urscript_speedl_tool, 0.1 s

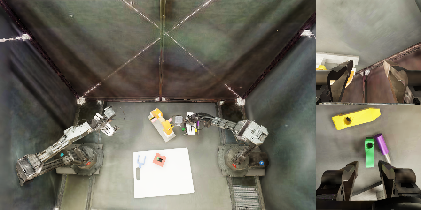R 187 1213 417, -26 97 2, -4 1 -100, 35. L -267 1074 395, 42 82 40, -70 0 72, 56. Camera 1247, 0 90 44, 100 0 0

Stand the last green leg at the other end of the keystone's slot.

speedl(in_tool([-0.002, -0.001, 0.026, 0.00, 0.00, 0.00]), a=5) # right
rq_move(95) # right
speedl(in_tool([0.000, 0.000, 0.000, 0.00, 0.00, 0.00]), a=5) # left
rq_move(0) # left
